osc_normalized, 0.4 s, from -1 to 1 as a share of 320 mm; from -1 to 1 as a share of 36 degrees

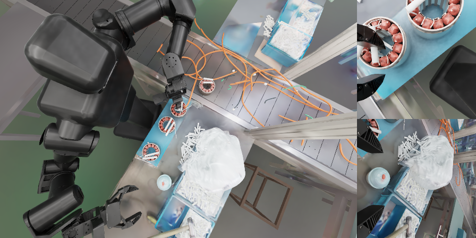R 267 -440 231, 77 31 -56, 38 -92 0, 94. L 306 85 60, 0 0 -100, -54 84 0, 50. Camera 371 -159 825, -4 18 -98, 98 21 0

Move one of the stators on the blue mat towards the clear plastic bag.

[0.000, 0.000, 0.000, 0.000, 0.000, 0.000, -1.00, 0.000, 0.001, -0.058, 0.000, 0.000, 0.000, -0.05]
